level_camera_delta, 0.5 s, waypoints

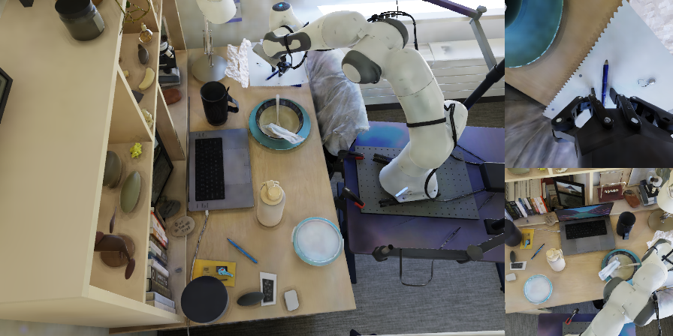R 123 1199 1104, 2 100 -2, -68 3 73, 40. Camera 1231, 1 89 45, 100 -1 0

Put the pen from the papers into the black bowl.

R495505503502500502500
